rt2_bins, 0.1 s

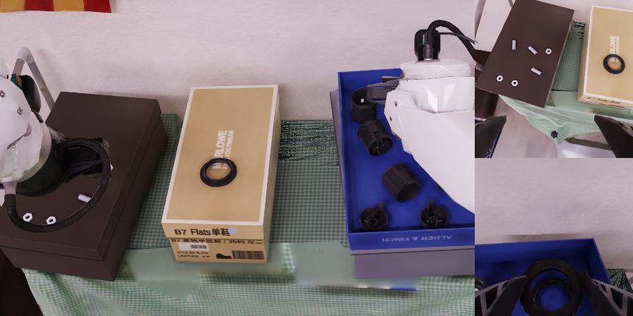R 738 -66 163, 75 0 -66, 0 -100 -1, 55. L 477 354 300, 43 7 -90, 17 -99 0, 88. Camera -2 3 957, 61 18 -78, 11 -98 -14

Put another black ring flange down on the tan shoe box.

0 128 128 128 128 128 128 126 128 128 128 128 128 128 0
